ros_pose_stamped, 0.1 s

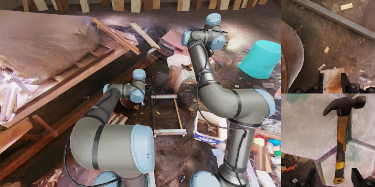R 795 -412 373, 28 -21 -94, 88 44 17, 60. L 500 76 145, -1 0 -100, -89 -45 1, 30. Camera -70 53 946, 65 1 -76, 0 -100 -2
right_pose: {position: {x: 0.7953, y: -0.4119, z: 0.3734}, orientation: {x: 0.527, y: 0.831, z: -0.012, w: 0.177}}
right_gripper: {position: 0.0597}
left_pose: {position: {x: 0.5004, y: 0.0757, z: 0.1447}, orientation: {x: 0.851, y: -0.525, z: -0.002, w: 0.003}}
left_gripper: {position: 0.0301}

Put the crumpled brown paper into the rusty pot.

right_pose: {position: {x: 0.7953, y: -0.4119, z: 0.3735}, orientation: {x: 0.527, y: 0.831, z: -0.013, w: 0.177}}
right_gripper: {position: 0.0605}
left_pose: {position: {x: 0.5137, y: 0.0838, z: 0.1753}, orientation: {x: 0.878, y: -0.478, z: -0.002, w: 0.003}}
left_gripper: {position: 0.0201}
